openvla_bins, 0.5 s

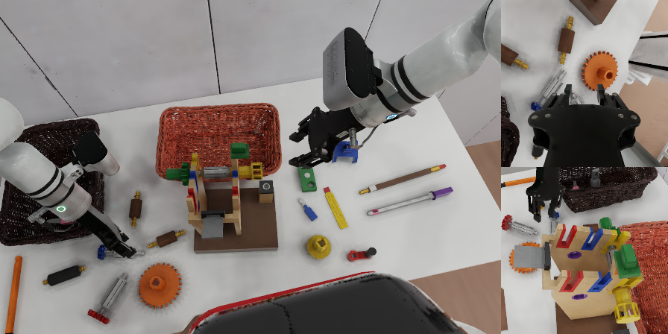R 81 -32 570, -53 34 77, 6 -90 44, 41. L -249 152 674, 31 62 72, 58 48 -66, 36. Camera 792, 0 -45 -89

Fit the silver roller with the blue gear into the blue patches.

128 128 128 128 128 128 175 112 131 153 156 137 196 154
